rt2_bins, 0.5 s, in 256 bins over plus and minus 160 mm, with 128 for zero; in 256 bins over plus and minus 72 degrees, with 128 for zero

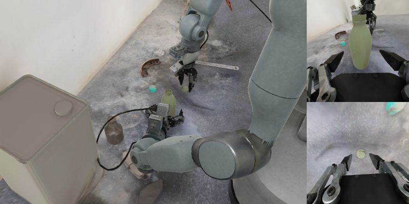R 386 -153 18, 0 0 -100, 94 -34 0, 56. L 363 25 60, 30 -91 -28, -95 -32 1, 101. Camera -25 701 890, 39 -58 -72, -83 -56 0

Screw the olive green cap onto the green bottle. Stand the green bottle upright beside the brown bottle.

0 129 128 125 128 128 128 113 130 122 126 128 128 128 0
